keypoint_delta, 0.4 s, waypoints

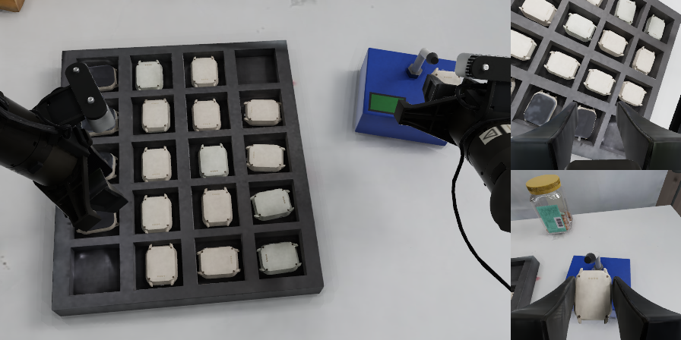R 251 567 370, -6 51 86, 99 11 1, 37. L -139 609 256, 46 89 2, 46 -21 -86, 42. Camera 724, 4 91 41, 100 -5 0

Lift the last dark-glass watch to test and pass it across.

R494509509500461515471415534 L482545488446527501489500508
